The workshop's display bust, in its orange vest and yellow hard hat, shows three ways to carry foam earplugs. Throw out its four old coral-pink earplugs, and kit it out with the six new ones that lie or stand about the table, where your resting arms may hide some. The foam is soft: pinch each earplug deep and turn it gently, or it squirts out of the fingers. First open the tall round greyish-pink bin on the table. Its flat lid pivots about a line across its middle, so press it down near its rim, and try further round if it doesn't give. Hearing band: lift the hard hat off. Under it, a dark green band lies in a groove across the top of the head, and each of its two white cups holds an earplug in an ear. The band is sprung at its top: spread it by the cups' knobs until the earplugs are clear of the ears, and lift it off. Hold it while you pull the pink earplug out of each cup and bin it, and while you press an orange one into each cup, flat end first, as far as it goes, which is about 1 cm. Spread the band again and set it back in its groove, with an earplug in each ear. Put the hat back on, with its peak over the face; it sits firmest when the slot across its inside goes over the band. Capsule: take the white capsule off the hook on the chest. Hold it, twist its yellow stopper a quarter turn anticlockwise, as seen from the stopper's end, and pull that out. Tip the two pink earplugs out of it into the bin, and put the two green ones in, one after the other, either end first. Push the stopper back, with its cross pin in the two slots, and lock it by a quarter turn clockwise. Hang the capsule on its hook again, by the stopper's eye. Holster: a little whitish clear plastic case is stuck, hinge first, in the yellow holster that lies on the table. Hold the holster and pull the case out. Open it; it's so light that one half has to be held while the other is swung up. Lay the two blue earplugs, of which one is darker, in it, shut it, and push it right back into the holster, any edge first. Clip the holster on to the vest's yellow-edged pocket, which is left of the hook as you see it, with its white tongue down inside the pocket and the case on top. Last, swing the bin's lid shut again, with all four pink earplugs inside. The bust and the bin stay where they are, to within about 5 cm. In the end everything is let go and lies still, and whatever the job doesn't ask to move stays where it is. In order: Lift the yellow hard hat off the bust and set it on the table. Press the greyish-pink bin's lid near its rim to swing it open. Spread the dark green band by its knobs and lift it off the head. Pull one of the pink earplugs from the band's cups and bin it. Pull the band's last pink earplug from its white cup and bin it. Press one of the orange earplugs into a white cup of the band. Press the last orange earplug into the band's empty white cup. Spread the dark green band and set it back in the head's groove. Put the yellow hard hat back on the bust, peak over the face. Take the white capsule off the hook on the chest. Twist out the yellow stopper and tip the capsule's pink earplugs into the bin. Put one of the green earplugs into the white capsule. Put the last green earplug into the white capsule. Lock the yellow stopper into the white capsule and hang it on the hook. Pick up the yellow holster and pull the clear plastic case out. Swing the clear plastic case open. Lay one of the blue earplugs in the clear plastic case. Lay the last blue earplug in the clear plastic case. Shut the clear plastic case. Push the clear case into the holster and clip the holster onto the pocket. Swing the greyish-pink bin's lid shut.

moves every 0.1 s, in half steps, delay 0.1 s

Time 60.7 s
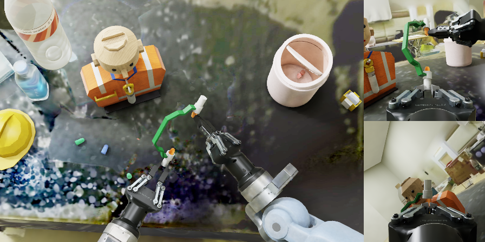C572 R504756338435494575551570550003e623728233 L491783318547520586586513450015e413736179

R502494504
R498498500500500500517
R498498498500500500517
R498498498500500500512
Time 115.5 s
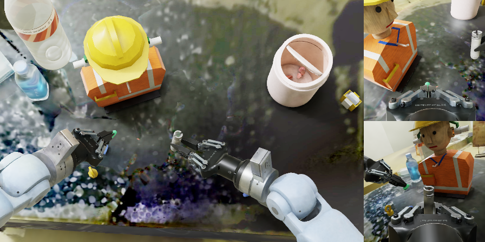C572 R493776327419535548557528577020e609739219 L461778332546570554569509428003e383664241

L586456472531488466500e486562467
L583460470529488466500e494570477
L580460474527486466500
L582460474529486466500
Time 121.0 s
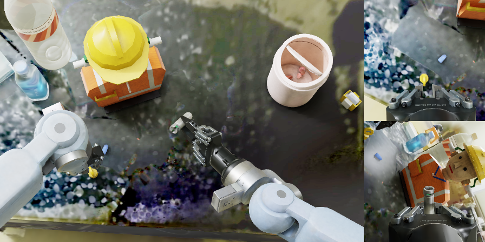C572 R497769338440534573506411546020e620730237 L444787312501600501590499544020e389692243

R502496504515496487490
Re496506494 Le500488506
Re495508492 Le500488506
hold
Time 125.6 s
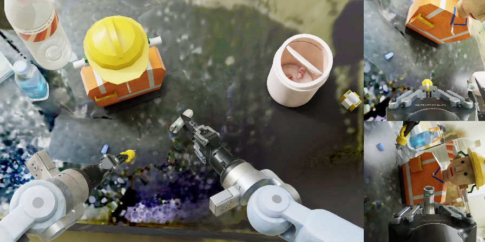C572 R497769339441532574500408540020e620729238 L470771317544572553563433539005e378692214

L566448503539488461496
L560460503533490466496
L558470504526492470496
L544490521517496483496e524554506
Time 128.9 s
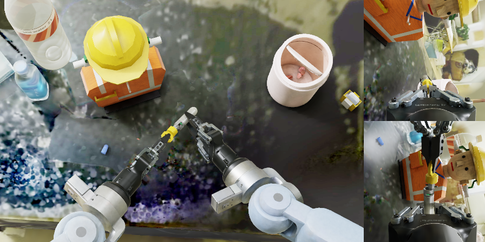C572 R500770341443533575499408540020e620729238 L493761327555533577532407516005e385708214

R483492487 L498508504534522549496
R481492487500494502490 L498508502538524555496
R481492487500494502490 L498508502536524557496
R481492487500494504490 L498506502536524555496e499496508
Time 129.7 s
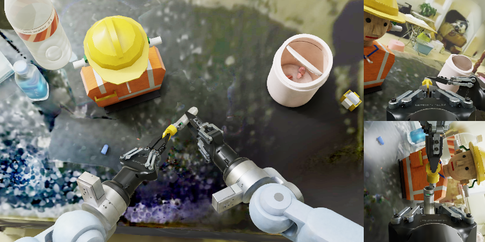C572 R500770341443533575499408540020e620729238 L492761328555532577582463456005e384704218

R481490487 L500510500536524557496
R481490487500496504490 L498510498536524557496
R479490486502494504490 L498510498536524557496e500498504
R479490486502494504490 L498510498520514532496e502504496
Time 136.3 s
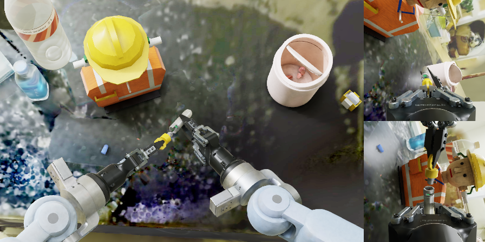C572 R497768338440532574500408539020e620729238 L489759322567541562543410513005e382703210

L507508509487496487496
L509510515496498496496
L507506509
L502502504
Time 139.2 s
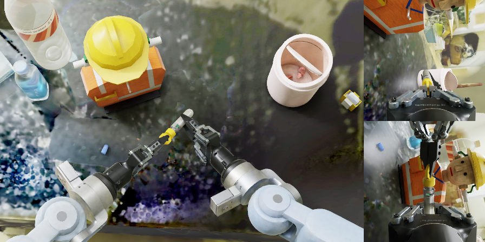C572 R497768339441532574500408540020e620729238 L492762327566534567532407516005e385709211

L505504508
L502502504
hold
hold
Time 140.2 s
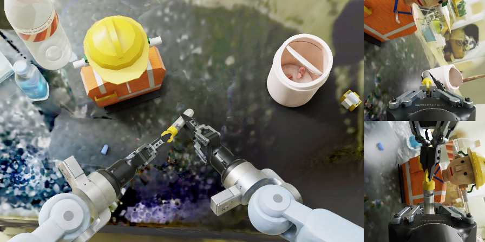C572 R498768339441532574500408540020e620729238 L493763328565536567547412502005e385709213

L500498500522512528496
L500498500522512528496
L500498500520512528496
L500498500520512528496
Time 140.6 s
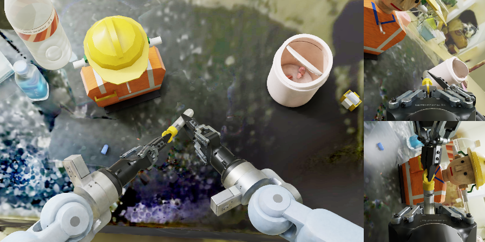C572 R498768339441532574500408540020e620729238 L493763328563539567564425484005e385707215

L500498500522512528496e500502500
L500498500522512528496e500502498
L500498500520512526496
L500498500520512526496
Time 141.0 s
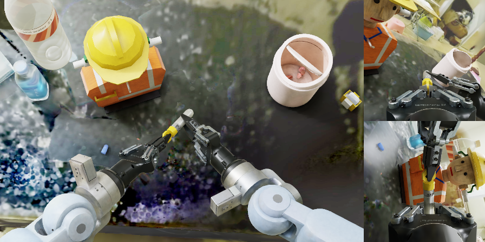C572 R498769339441532574500408540020e620729238 L493763328561542568577447464005e385706216

L500498500520512528496
L500498500520512528496
L500498500522514528496
L500498500522514528496
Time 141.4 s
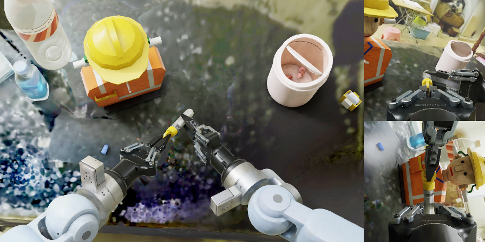C572 R498769339441532574500408540020e620729238 L493764328558543568581467452005e384705217

L500498500520512528496
L500498500520512528496e502504500
L500498500522512528496e502504498
L500498500522512526496
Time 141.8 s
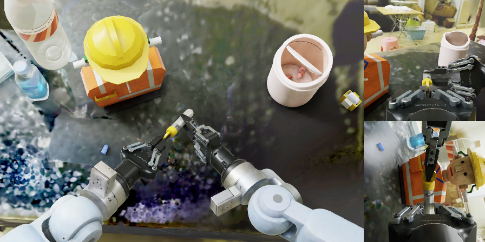C572 R497768339440532574500408540020e620729238 L492763328555545570579497439005e384704219

L502500500520512526496
L502500500518512525496
L500500500518510523496
L500498500511506513496
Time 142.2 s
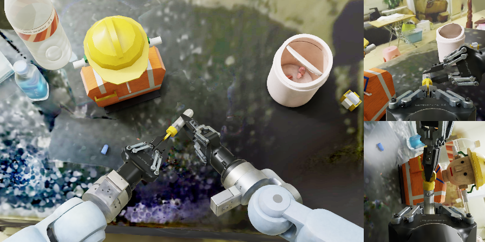C572 R497768339441532574500408540020e620729238 L492763328553544572572521434005e384703220

hold
hold
hold
L500500500500500500514
L500500500500500500514
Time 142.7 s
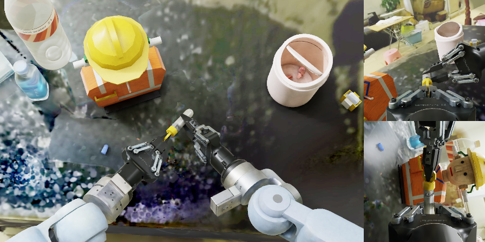C572 R497768339440532574500408540020e620729238 L492763328553544572571523434006e384703220

L500500500500500500512
hold
hold
hold
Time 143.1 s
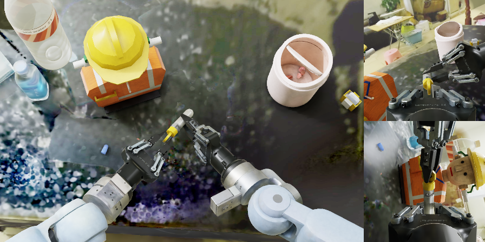C572 R497768339441532574500408540020e620729238 L492763328553544572571523434017e384703220

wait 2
L493492487
L484484475
R502502502 L476480468
R506502504 L477482466
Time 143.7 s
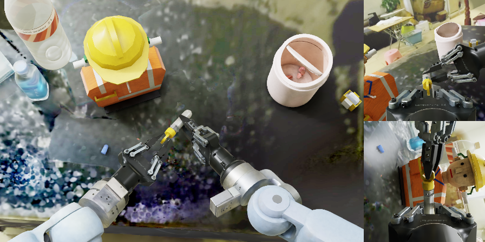C572 R497768338440532573500408540020e620730238 L490761325553544572571523434018e382700217

R489508509493502512490 L462488469496494494500
R473514516486502523490 L446494472495490488500
R460524523481502535490 L420498468493484481500
R454528529479502543490e437548483 L403500460492480477500
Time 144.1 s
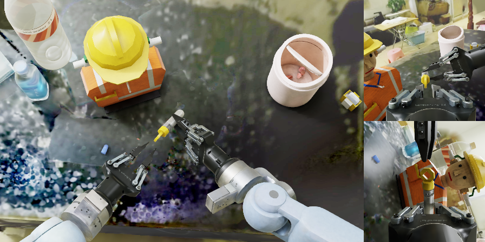C572 R491769339435528571512412546020e615733237 L481758319552542574576516437018e378694208

R453536533474502546490e429550485 L395502456492478475500e484444415
R453540533472502546490 L395502456492478475500e490442423
R453540533475504544490 L393504456492478477500
R451536534474504546490 L391504458492478477500
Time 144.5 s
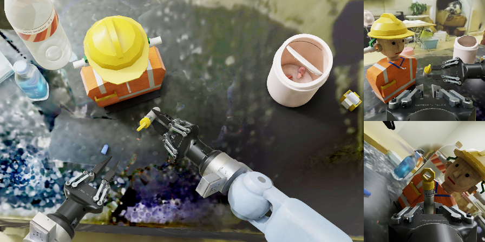C572 R478772343427515566541432561020e601743235 L461757311548536580586497449018e375682193

R453542533471504544490 L410506465491482481500
R457544535467506540490 L426508468493486487500
R464542531461510535490 L461504483496492494500
R472542530458512529490 L483508493
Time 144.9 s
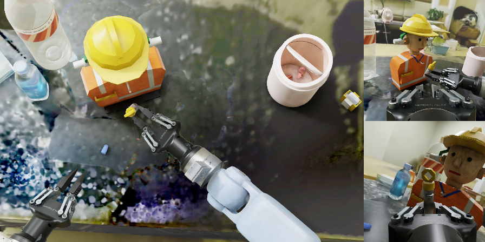C572 R466778349425505566561465571020e585749236 L445757305543533584590484460018e374671186

R496538524453516510490 L496502498
R517532519450518494490 L498502498
R519508511462514493490e514496507 L498502498
R514498507472510496490e517494519 L498502498
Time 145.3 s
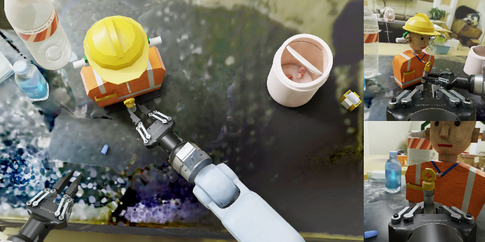C572 R465786353433524570571494570020e578750235 L444757305543533584590484460018e374670185

R510500505486504495490 L498502498
R502496502 L498502498
R504504500
R504506500
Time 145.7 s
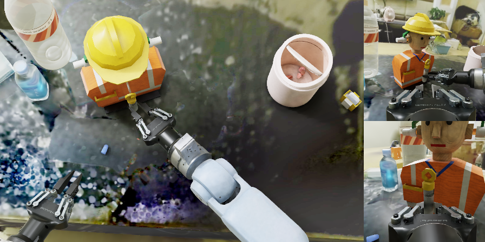C572 R466785353436532570573499568020e579750237 L444757304543534584590484461018e374670185

R504506500
R504504500
R502504500
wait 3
R499504508
R497506516496500500490
R492506519
R494506522e504492532
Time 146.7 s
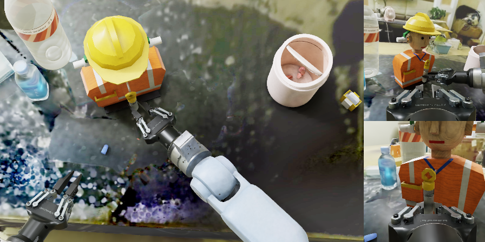C572 R466786356436533569573499568020e579749239 L444757304543534584590484461018e374670185

R497506514e512490531
R499504512
R495502510
R495502512
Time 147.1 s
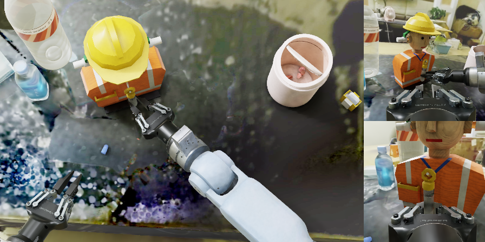C572 R466788358436534569573499568020e579748244 L444757304543534584590484461018e374670185

R495500508
R497502508e508492523
R495506508e510490527
R497506510
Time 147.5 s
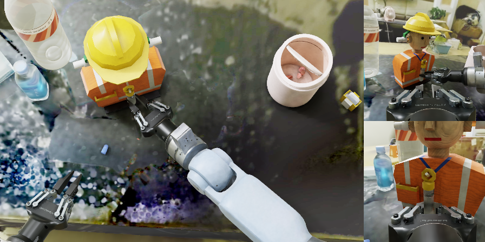C572 R465788359436533569573500568020e579748246 L444757304543534584590484461018e374670185

R500504506500500500514
R500502504500500500512
R500500502500500500510
hold
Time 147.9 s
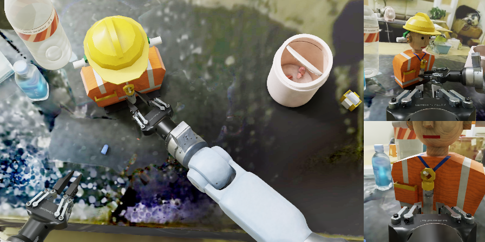C572 R465789360436533569573499568030e580747248 L444757304543534584590484461018e374670185

hold
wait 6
R511494487
R524486472
R535486465
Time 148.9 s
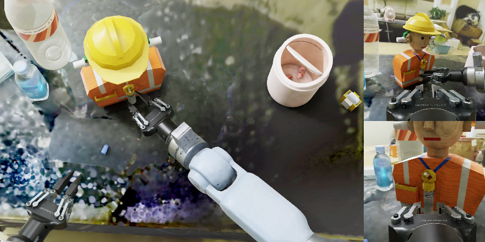C572 R466788359436533569573499568031e581747246 L444757304543534584590484461018e374670185

R533482464
R554484476492510505510
R577488486483520511510
R605488488477526514506
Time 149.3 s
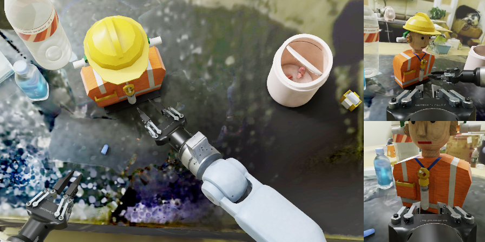C572 R478785353440536571578507562039e590747237 L444757304543534584590484461018e374670185

R620488483473530516500
R627486486473534516500
R624484483473534516500
R624482483473532516500
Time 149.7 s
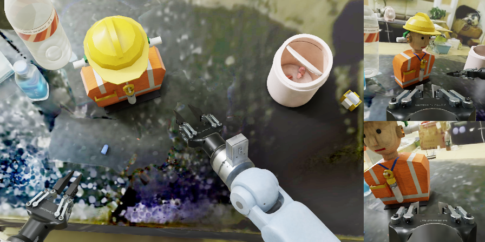C572 R500784350451544575587526542040e596746224 L444757304543534584590484461018e374670185

R626482484473532516500
R627484486473532516500
R625484485473534516500
R627484486473534514500
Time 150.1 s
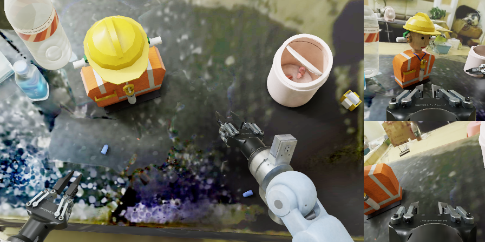C572 R526782347463555575589543513040e599744212 L444757304543534584590484461018e374670185

R625482485473532514500e518488475
R629484488473534514500e527486490
R629484490473532512500
R627488492471532512500
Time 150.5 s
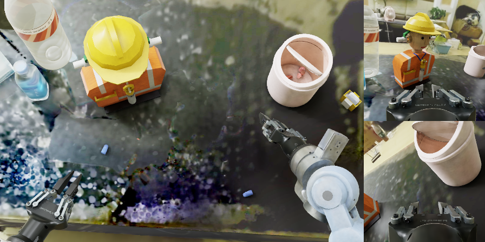C572 R552780343473568568583553480040e601743207 L444757304543534584590484461018e374670185

R631488498469534510500e528492532
R630490506467532508500e554480560
R636496510464530503500
R630504526460530497500
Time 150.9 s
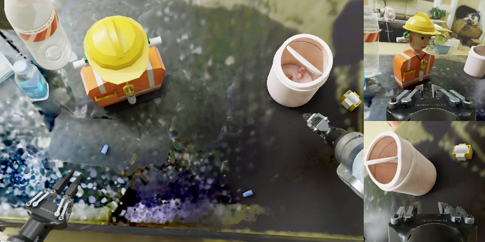C572 R581779342483584551569548445040e609738219 L444757304543534584590484461018e374670185

R627508542457526491500e572444634
R597520566451514482500e593398672
R584536579446506472500
R561534569456502475500
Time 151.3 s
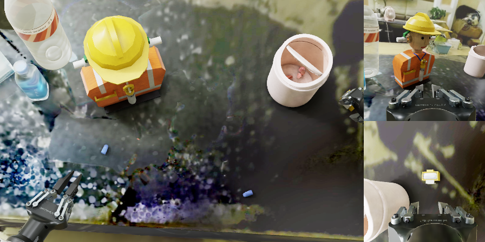C572 R598782352495597526565523428040e619727244 L444757304543534584590484461018e374670185

R562526555464502477500e505386641
R540512529481502487500
R523500512496502494500
R510502499
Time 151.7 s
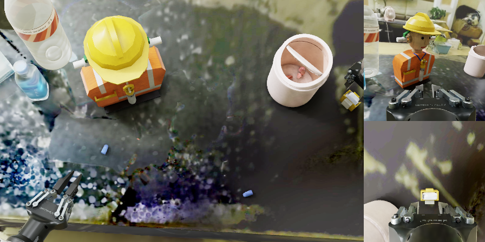C572 R605786361506600506566500425040e622709268 L444757304543534584590484461018e374670185

R506502498
R506500498
R506500498
R504502498
R504502498
R504500498
R504500498
R504502498
R504502498
R504500498
R504514498
R504524498
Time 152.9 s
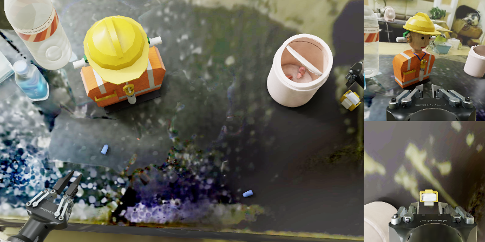C572 R606787361506600507566501425040e623708268 L444757304543534584590484461018e374670185

R502528494
R502522494e514476505
R504518496e517466507
R514510499
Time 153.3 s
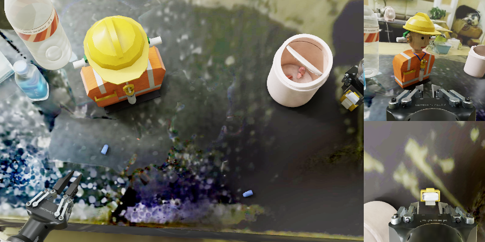C572 R605792361506600506566501425040e623707268 L444757304543534584590484461018e374670185

R506510498
R504512498
R502514498e508480507
R502512496e509476509
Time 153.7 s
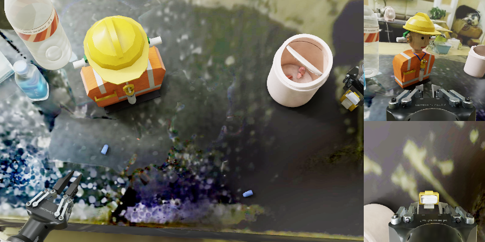C572 R605794360506600506566501425040e624705269 L444757304543534584590484461018e374670185

R510502499
R506500498
R504500500
R504500500
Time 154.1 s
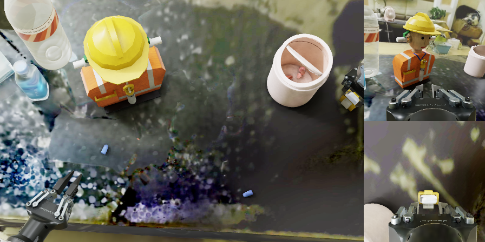C572 R606795360507600506566500425040e625703270 L444757304543534584590484461018e374670185

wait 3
R502500500500500500460
R502500500500500500460
R502500498500500500466
R502500498500500500466
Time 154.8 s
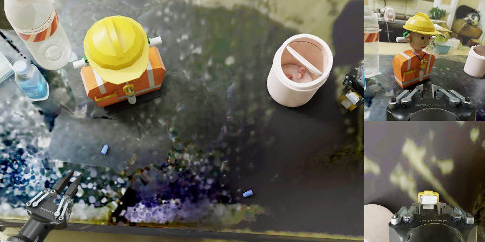C572 R606795361507600506566500425034e625703270 L444757304543534584590483461018e374670185

R502500498500500500466
hold
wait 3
R498476500
R496450500
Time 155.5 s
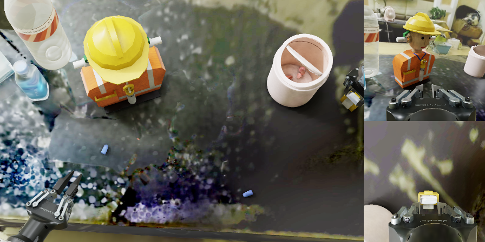C572 R606794360507600506566500425034e626702269 L444757304543534584590483461018e374670185

R481448491513488491490
R462464477523476484490
R435488453528464478490
R424498446534458477490e542470449
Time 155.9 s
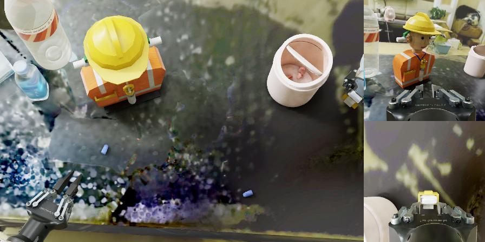C572 R603786357515597518573502432034e632698264 L444757304543534584590483461018e374670185

R417502437534456477490e533474456
R419502436532456474490
R416500439532456474490
R420498442532458474490
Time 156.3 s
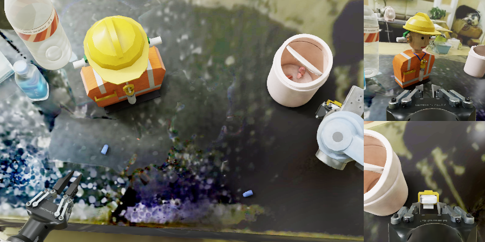C572 R588784347524581553592499461034e638695254 L444757304543534584590483461018e374670185

R424494448530456476490
R423494452528456476490
R427488460526458474490 L498516520501488510540
R428486464524456474490 L499530540500478522540
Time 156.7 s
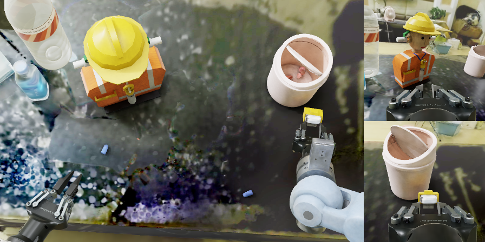C572 R573781339517561577598485490034e638698251 L441759306537535586593488465029e375675188

R434478477524456472490e497522484 L516544557500468530531
R435478481522456470490e497520482 L512550575501460538512
R435474487522456472490 L522552584503458540500
R438470493522456470490 L513558587503456544500
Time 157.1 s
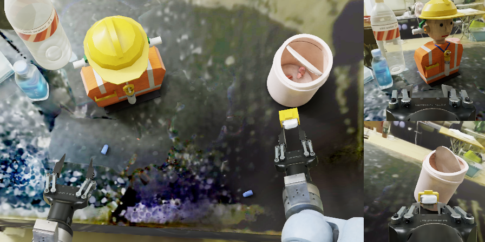C572 R558774336500543590591463518034e638700250 L441770320499541591598516494059e381698200

R442466500521456467490 L520556578508466551500e605666590
R443460508521458467490 L523550570512476557500e617640573
R439462507524458470490 L527548536514494557500
R433468505524456470490 L535532517516514559500
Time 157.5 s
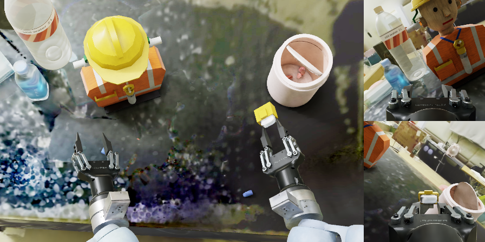C572 R546767336480532593573442535034e639698250 L446777333471528592586549512059e397724215

R434480501524456470490 L535522493516528559500
R430480501526456472490e500500502 L541504483516538553500e491494489
R424492496528458472490e494512506 L538498469512544549500e470476478
R420498494530458474490 L535496461511544545500
